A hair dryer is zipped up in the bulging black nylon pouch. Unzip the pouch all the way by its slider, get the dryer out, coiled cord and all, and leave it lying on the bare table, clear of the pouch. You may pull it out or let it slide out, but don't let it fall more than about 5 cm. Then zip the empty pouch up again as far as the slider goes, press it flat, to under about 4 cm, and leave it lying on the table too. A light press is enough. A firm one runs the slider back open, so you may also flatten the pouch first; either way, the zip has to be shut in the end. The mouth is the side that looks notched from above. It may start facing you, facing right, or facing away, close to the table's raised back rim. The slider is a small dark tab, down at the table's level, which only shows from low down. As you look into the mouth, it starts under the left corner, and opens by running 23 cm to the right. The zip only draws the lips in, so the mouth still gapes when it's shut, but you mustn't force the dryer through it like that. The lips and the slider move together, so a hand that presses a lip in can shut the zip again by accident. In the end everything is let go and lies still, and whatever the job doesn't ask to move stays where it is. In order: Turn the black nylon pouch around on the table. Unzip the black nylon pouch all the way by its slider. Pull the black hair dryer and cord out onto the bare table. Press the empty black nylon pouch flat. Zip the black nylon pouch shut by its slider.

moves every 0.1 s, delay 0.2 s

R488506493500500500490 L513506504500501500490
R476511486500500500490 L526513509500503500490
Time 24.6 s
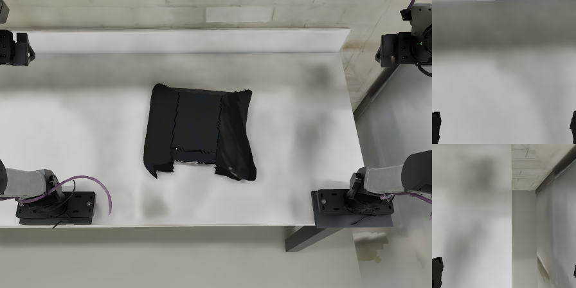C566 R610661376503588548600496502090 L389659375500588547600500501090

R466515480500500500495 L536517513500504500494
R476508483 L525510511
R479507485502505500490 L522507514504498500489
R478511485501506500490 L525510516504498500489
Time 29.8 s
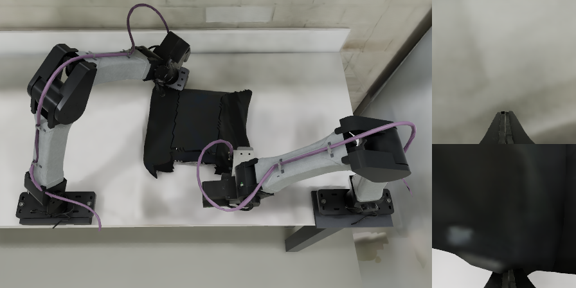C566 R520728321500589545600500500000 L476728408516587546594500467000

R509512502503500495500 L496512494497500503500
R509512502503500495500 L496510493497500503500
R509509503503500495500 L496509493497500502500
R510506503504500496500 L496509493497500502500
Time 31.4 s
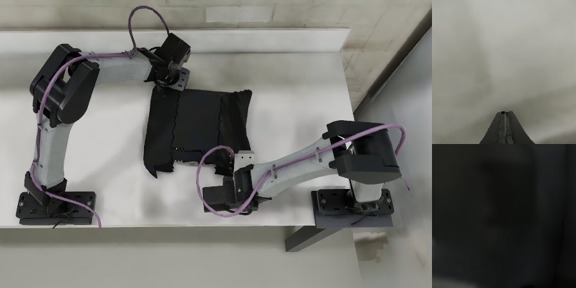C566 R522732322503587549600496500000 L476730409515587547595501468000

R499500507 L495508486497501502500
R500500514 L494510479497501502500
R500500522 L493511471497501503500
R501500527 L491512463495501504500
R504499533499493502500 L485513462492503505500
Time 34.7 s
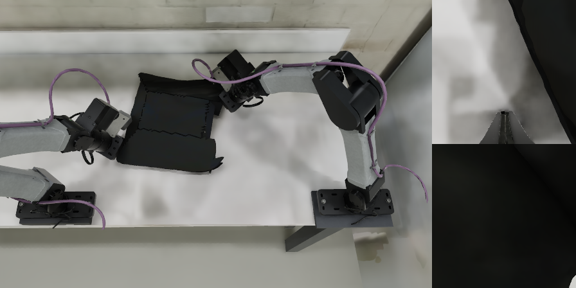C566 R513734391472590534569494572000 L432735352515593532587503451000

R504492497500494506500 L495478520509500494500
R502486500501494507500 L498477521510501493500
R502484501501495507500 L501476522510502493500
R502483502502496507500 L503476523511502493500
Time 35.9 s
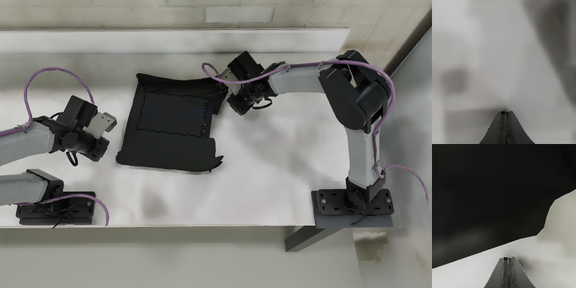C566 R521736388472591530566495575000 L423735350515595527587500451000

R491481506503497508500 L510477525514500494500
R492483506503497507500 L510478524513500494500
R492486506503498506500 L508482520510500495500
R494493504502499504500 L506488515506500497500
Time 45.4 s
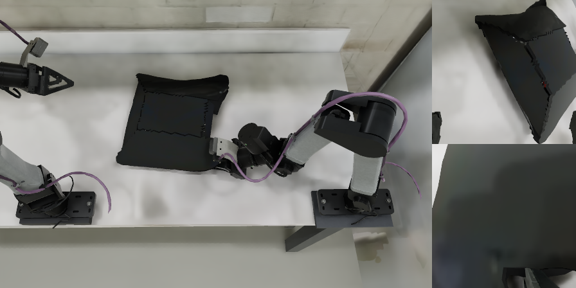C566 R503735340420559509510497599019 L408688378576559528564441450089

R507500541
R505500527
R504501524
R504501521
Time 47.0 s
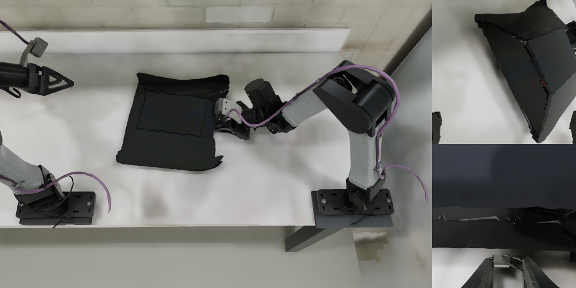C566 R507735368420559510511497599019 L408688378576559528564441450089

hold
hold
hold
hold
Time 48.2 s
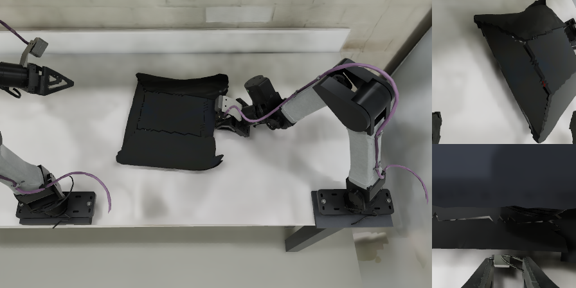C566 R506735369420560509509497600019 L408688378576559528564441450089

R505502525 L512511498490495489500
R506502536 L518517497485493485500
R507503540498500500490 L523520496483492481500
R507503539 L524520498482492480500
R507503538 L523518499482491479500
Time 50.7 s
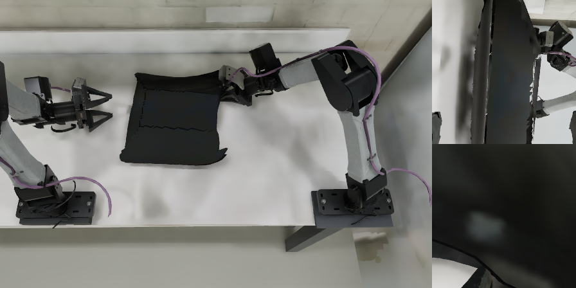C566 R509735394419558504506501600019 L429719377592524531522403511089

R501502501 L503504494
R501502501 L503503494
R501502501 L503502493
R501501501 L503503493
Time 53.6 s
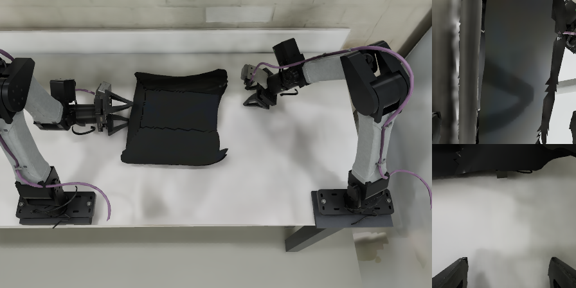C566 R531729392431572510513499599062 L445722373597522514520403510089

R507459480500495500514 L510492513505499505500
R508458478500495499514 L508486514505497508500
R512451476500495498508 L510481513506497510500
R504455483502495502500 L507483511506498508500
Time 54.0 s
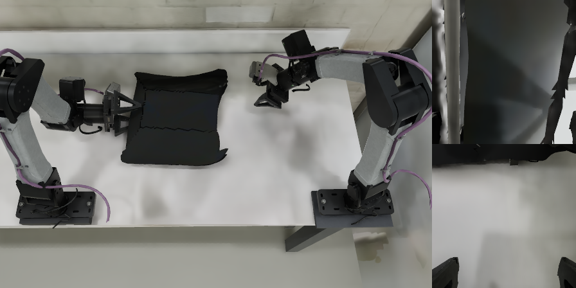C566 R538722387439579508513499599075 L450722373596524511523403511089

R504454484502495502514 L507481511506499508500
R506454484502496500514 L508479511507499509500
R510447482502496499508 L511472510508499510500
R503451487503496502500 L509474510509500507500
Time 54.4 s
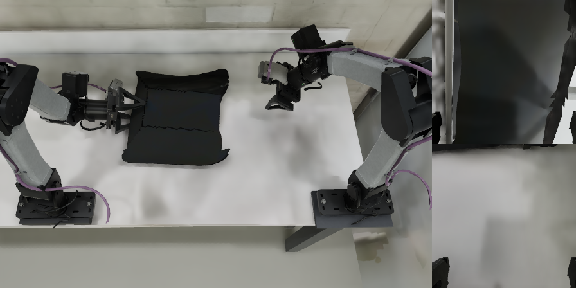C566 R545715382446584507512499599088 L452720373593534511532406514089

R495463491503496505500 L511472510508500508500
R489476493502496507500 L513470510508500511500
R486480495502496508500 L518463510508500513500
R484479498503496509500 L521457510510500514500
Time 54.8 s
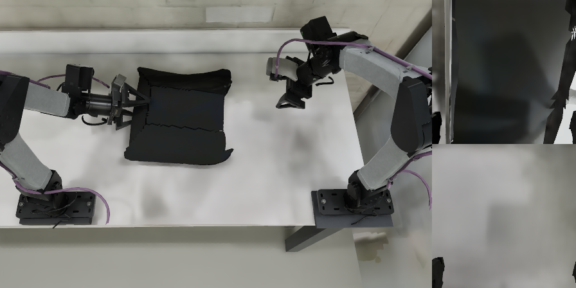C566 R550707380452587508512497599088 L455716373590543510542410513089

R483478499503496510500 L513467510509499510500
R484479499503496510500 L511474508507498510500
R485481500503497509500 L509477508505498510500
R488486499501497508500 L512473509507498509500
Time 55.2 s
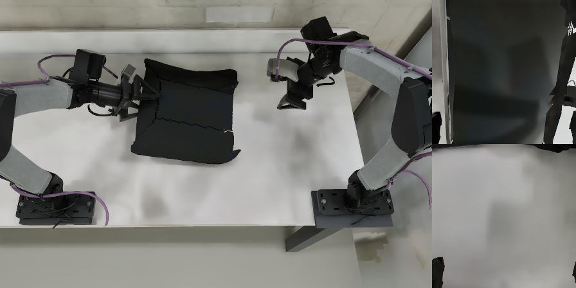C566 R550706380450586509511496599088 L461708373584553510553415509089

R491493499500498505500 L510470512509499505500
R494498498499499503500 L509471512509498503500
R497501498 L508472512508498503500
R499502499 L510471512509498503500
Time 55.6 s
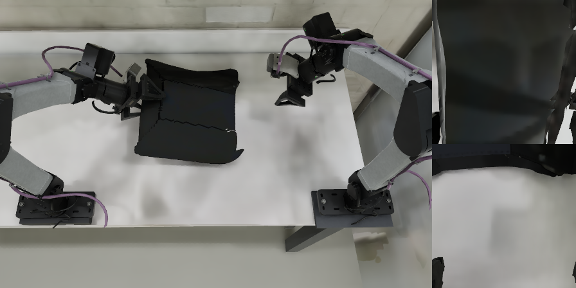C566 R547702379445583509510496599088 L463707372578562508561421510089

R500502500 L511469512509499502500
R500502500 L510469512509499501500
R500502500 L510469512509498501500
R501502500 L510470512509498500500
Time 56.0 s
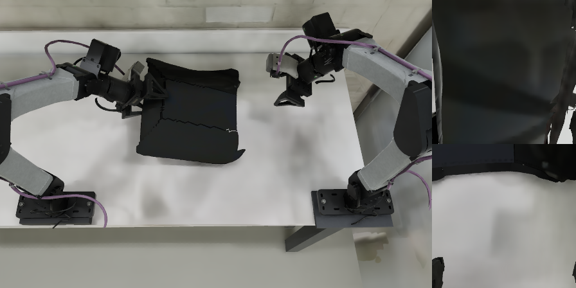C566 R547702379444583508509496600088 L465705372574567507566425510089

R501502501 L508472512510498499500
R501502501 L506473513510499497500
R501502501 L506473514510499496500
R501502501 L506473514510499496500
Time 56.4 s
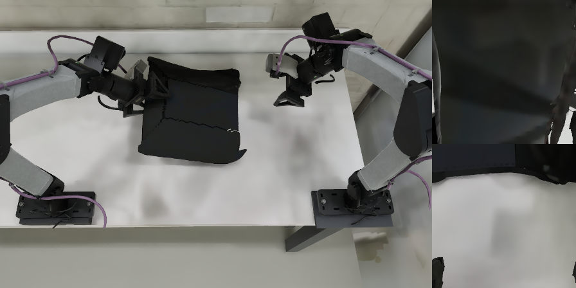C566 R547702379444583508509496600088 L466705372572569508569428510089

R501502500 L506473514509499496500
R501502500 L506472514509499496500
R501502500 L505475512509499496500
R501502500 L503482508507499497500
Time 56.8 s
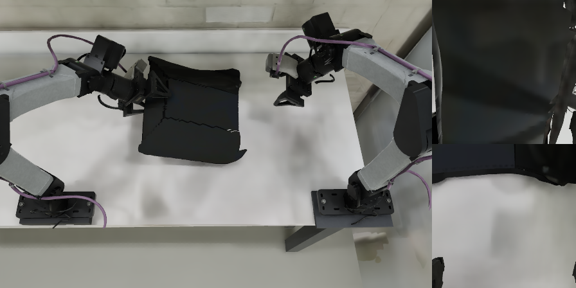C566 R547702379444582508509496600088 L467702373572569509568427509089

R501502500 L501492504504499498500
R501502500 L501499503
R501502500 L501502502
R501502500 L500503500
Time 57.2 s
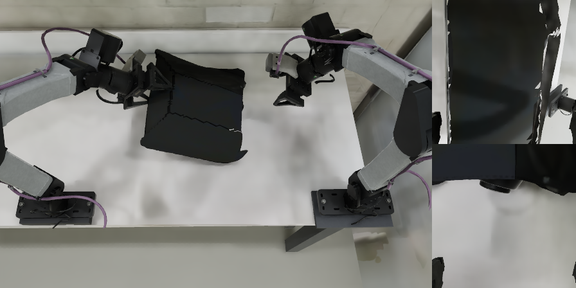C566 R547702379444582508509496599088 L468697375574566514566425505089

R501502500 L500504499
R501502499 L500504499
L499504499
L499504499
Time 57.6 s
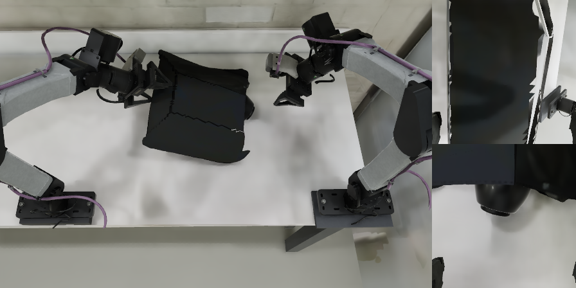C566 R547702379444583508509496599088 L468697376574565515565424504089

L499504499
L500504499
L500504499
R496506499500501503500 L492514499498501496500
R492511498501503505500 L485524499498501490500
R488514496501505507500 L479534497497502485500
R483510498502505510500 L479535497497502482500
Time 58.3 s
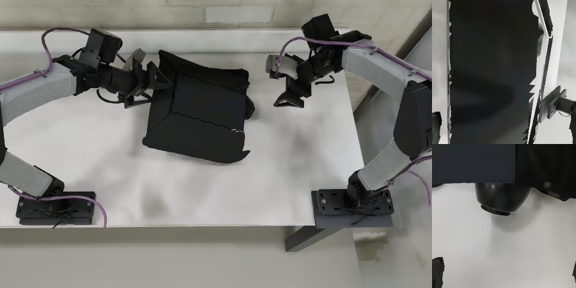C566 R547705378445583508511497599088 L466699376576563515563423505089

R480504501504506512500 L484530498499504479500
R479500503506506514500 L487524499502504477500
R478498503506506514500 L489523499503504475500
R477497504506506514500 L489522499504504475500
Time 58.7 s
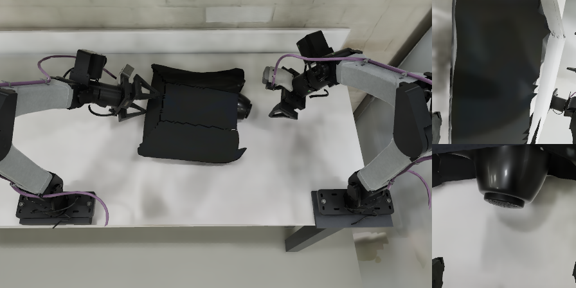C566 R544714375442581510517500599088 L458713375585551514550414511089

R477497505506506514500 L487516500504504476500
R477498505506506515500 L483510501505503479500
R482493507506504512500 L476499501506503485500
R485487509506502510500 L474494498505503490500
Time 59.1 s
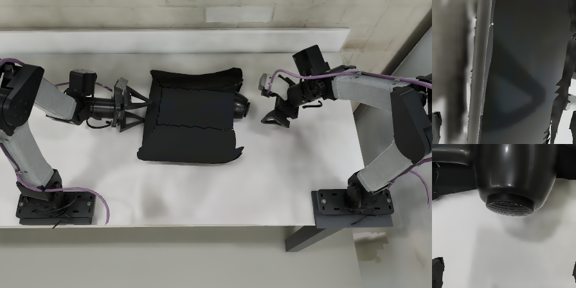C566 R540719373436576515523501597088 L453724376593533514531406512089

R488483510506500508500 L475493495503504494500
R491486506504499506500 L485496492501504497500
R493488503503499505500 L488497491499504498500
R493489502502499504500 L488497490498503498500
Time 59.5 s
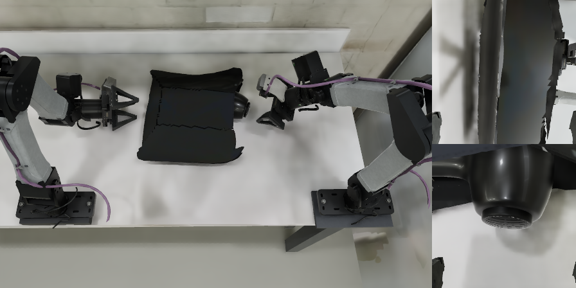C566 R538718375433572519526499597088 L445723378595525516524403506089

R494490501502499503500 L486497493498502499500
R496492501502499503500 L487497493498502499500
R498493501 L489497491497502499500
R499496502 L489497490497502498500
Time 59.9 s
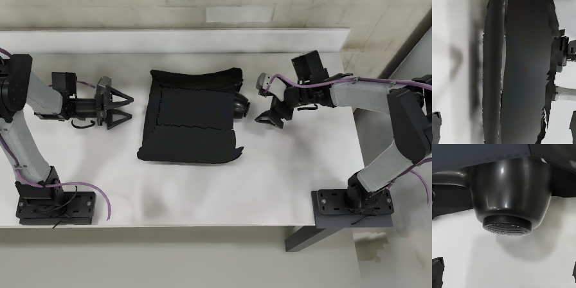C566 R537717375431570519525499597088 L442723378596525515525403505089

L489496490496501498500
L490496490496501498500
L494496490496501498500
L497496490496501497500
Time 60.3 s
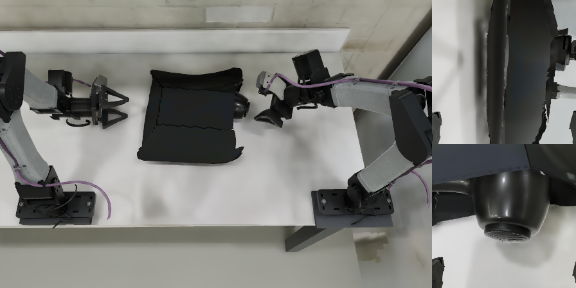C566 R536716375430568519525498597088 L439723378596526515525403504089

L499496491496501497500
L499496492496501497500
L499496493496501497500
L499496493496500497500
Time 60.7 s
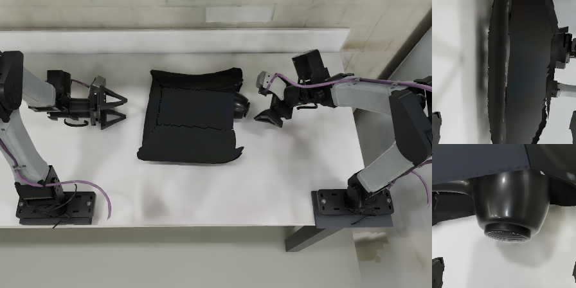C566 R536716375430568519525498597088 L438723377596526514525403504089

L499497494497500498500
L499498495497500499500
L499499496
L500499497
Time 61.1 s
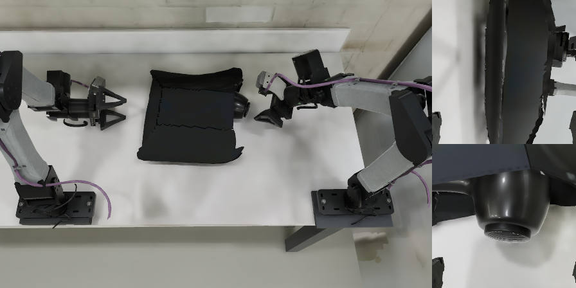C566 R536716375430568519525498597088 L438722376596524513524403506089

hold
hold
hold
hold
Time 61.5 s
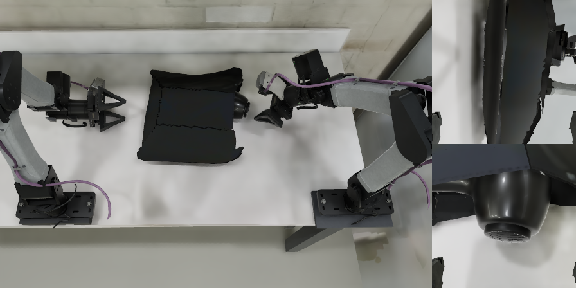C566 R536716375430568519525498597088 L438721376596524513523403507089

hold
R495512501499504496500
R490522502498507493500
R491522502498507493500
R491524504498508493500
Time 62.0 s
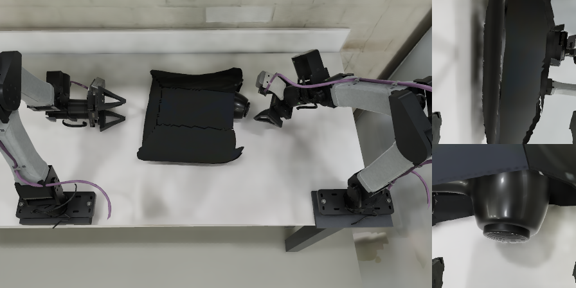C566 R535717375431569520526498596088 L438721376596524513523403507089

R492520508499509494500
R492518508499508494500
R490515509500506496500
R490508512501505498500
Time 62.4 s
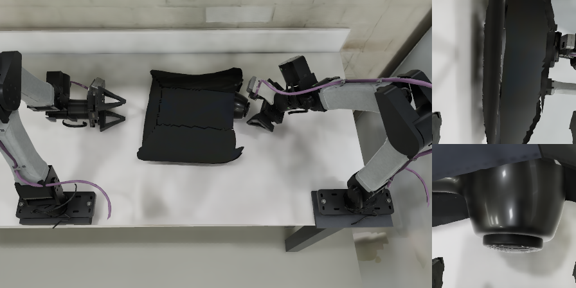C566 R532723374436574521531499595088 L438721376596524513523403507089

R489504513502504499500
R489503511502503499500
R490503509
R490505508
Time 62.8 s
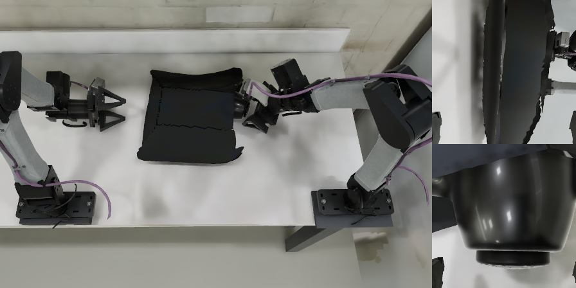C566 R529726376439576523534500594088 L438721376596524513523403507089

R491505508
R491504508
R493502507
R495501506
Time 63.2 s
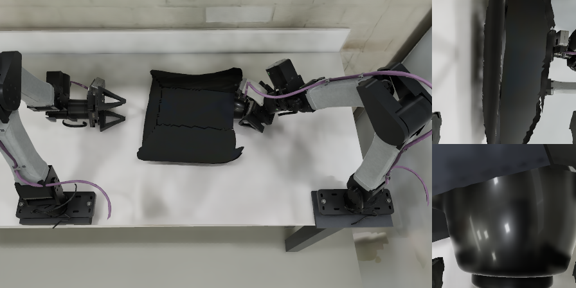C566 R527728377439576523535500594088 L438721376596524513523403507089

R497501505502501500460
R497501504502500500460
R498501504502500499462
R498502503501500499466
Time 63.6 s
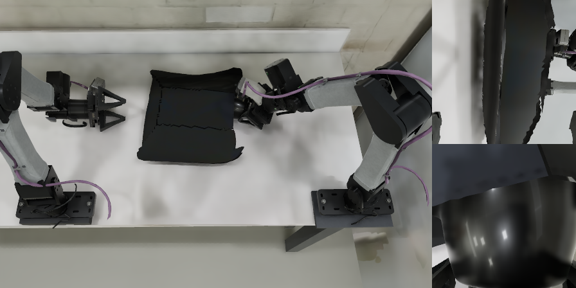C566 R526728378439576524535499594067 L438721376596524513523403507089

R498502503501500499466
R498501503501500500466
R498501503
R499501502
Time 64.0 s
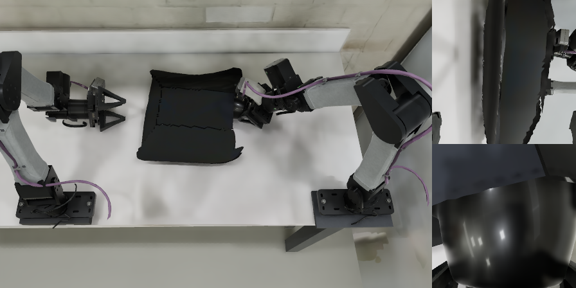C566 R526728378439576524535499594067 L438721376596524513523403507089

hold
hold
hold
hold
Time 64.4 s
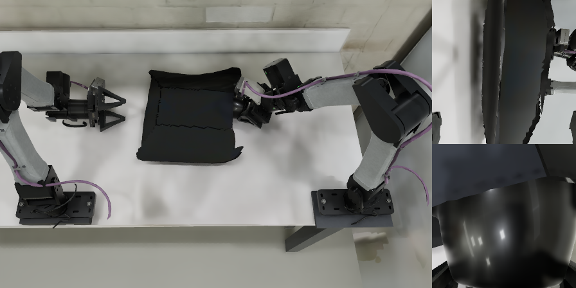C566 R526728378439575524535499594067 L438721376596524513523403507089

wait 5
R511500499
R522500499
R531500498
R539500497
R544499496
R545498495
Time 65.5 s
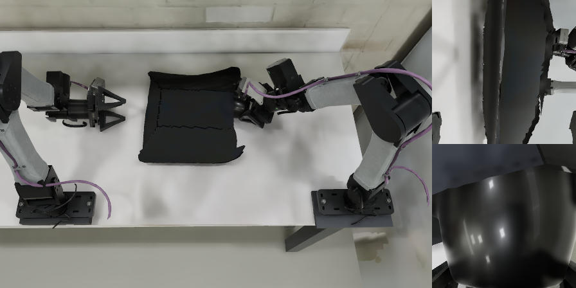C566 R529728379437574524533498594067 L438721376596524513523403507089

R544497494
R542496492
R530496492
R527496491
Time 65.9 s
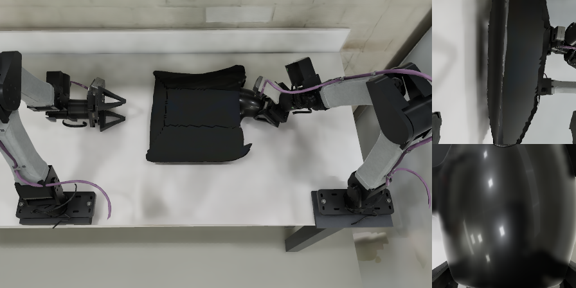C566 R541729380438575525536498593067 L438721376596524513523403507089

R524496490
R525495489
R519495489
R516495488
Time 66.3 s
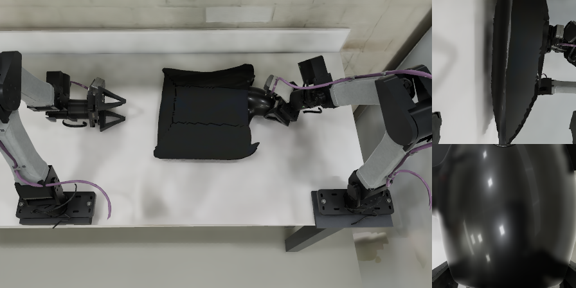C566 R548729381439575526537498593067 L438721376596524513523403507089

R514495488
R515495488
R515495489
R514495489
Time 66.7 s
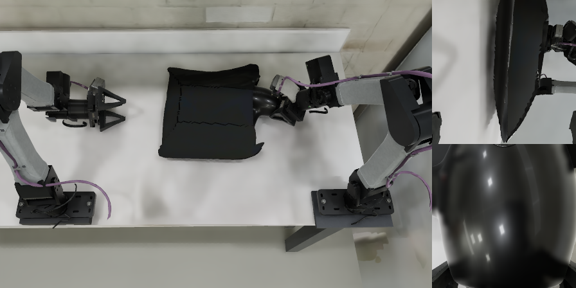C566 R551729381440575526537498593067 L438721376596524513523403507089

R514495489
R513495488
R510495488
R507495489
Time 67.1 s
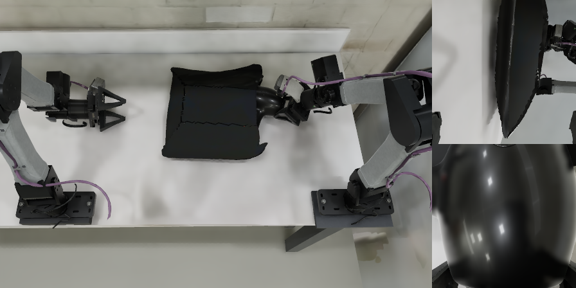C566 R554729381440575526536498593067 L438721376596524513523403507089

R505495489
R504495489
R504495489
R504495489
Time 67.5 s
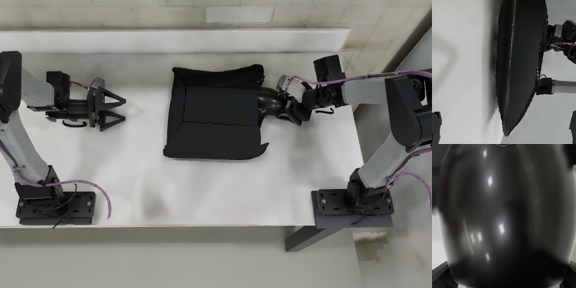C566 R555729381440575526536498593067 L438721376596524513523403507089

R503495490
R500495493
R497496496
R496496498
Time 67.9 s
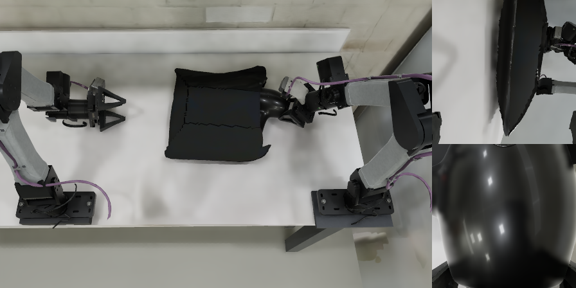C566 R557728379441577525536498593067 L438721376596524513523403507089

R495497499
R495497499
R496497500
R496497500
R497497500
R496497501
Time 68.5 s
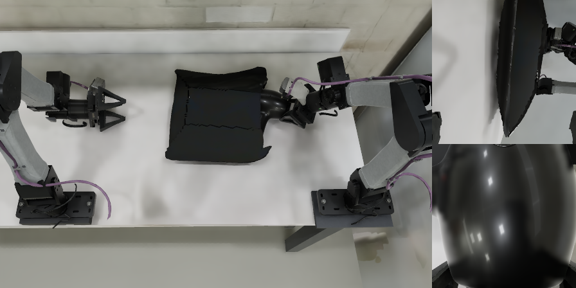C566 R558728378441577524535498594067 L438721376596524513523403507089

R497497501
R497497501
R498497502
R498497502
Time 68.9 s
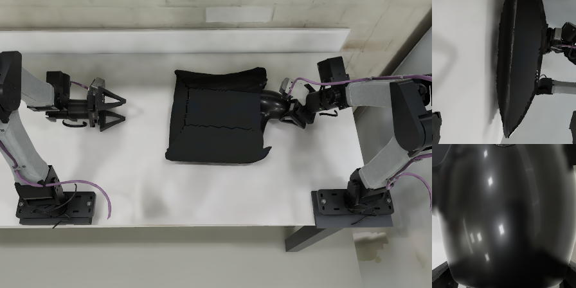C566 R557728378440576524535498594067 L438721376596524513523403507089

R499498502
R499498502
R499498502
R499498502
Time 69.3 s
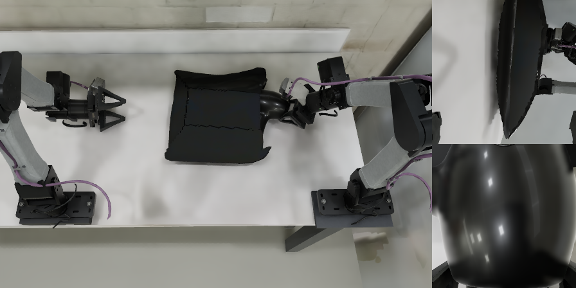C566 R557728378439576523534499594067 L438721376596524513523403507089

R499498503
R500498503
R500499503
R500499502
R500499502
R500499502
R500499502
R500499502
R500499502
R500499502 L506491500506500505500
R500499502 L512483500512500511500
R501499502 L517473501518500515500
R501499502 L518468507522500517500
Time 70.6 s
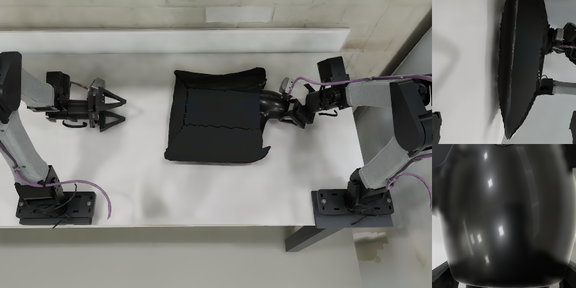C566 R557728378439575523534499594067 L439721375596526513526404507089

L517471509522498518500
L516476508520497519500
L518480506519497520500
L520482507518497520500
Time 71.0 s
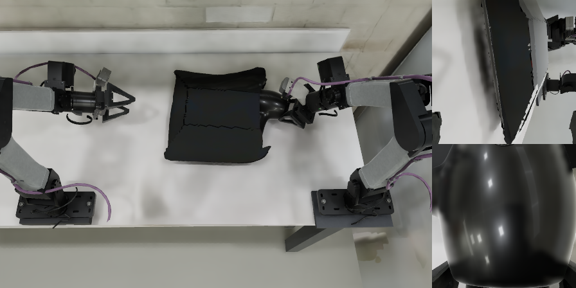C566 R557727378439575523535499594067 L446711374591538516541410485089

L527488508515498522500
L533490511513499523500
L524492514509498518500
L524495514508497518500
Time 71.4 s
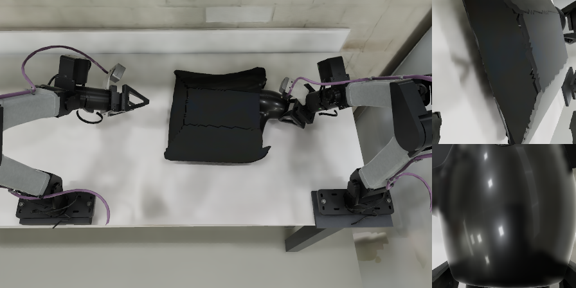C566 R557727378439575524535499594067 L457706372581555519558426468089

L526500512507497519500
L526501510506498518500
L530499509507499518500
L531499511508499519500
